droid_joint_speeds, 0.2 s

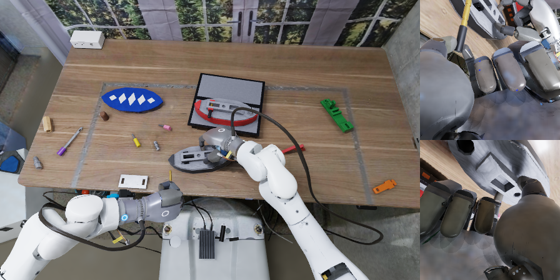R joints -57 -21 -27 -119 -59 -4 50, 434 19 61, -15 22 -96, -98 -11 13, 27, tips -66 -145 226, -66 -185 228, -31 -144 132, -12 -150 120, 3 -158 114. L joints 92 51 -11 -147 123 -52 24, 297 123 93, 72 2 -70, 8 -100 6, 9, tips -61 155 217, -61 172 218, -29 146 128, -12 151 120, 5 160 111. Camera 121 -9 855, 42 1 -91, 0 -100 -2

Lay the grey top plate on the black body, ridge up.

[-0.01, 0.00, 0.01, 0.00, 0.00, 0.00, 0.00, 1.00, 0.000, 0.000, 0.000, 0.000, 0.000, 0.000, 0.000, 0.000, 0.000, 0.000, 0.000, 0.000, 0.000, 0.000, 0.000, -0.53, -0.10, 0.61, 0.09, 0.00, -0.13, -0.31, 1.00, 0.000, 0.000, 0.000, 0.000, 0.000, 0.000, 0.000, 0.000, 0.000, 0.000, 0.000, 0.000, 0.000, 0.000, 0.000]
